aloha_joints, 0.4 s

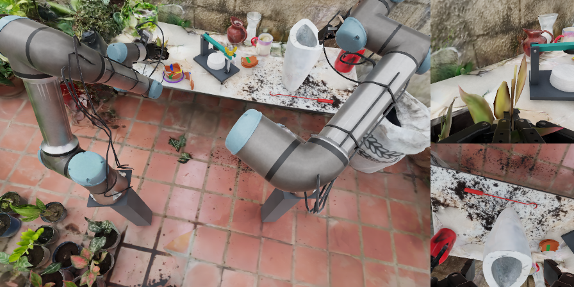R joints 45 -128 110 -96 -71 -42, 370 -475 391, 49 -4 -87, 0 100 -4, 88. L joints 62 -67 122 -203 -95 -167, 640 188 148, 70 -48 -53, -64 -76 -15, 5. Camera -355 -7 947, 49 -4 -87, -4 -100 2
[1.080, -1.175, 2.130, -3.535, -1.666, -2.909, 0.06, 0.778, -2.229, 1.922, -1.668, -1.241, -0.739, 1.00]

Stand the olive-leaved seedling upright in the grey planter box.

[1.224, -1.101, 1.982, -3.450, -1.788, -2.831, 0.06, 0.778, -2.229, 1.922, -1.668, -1.241, -0.739, 1.00]
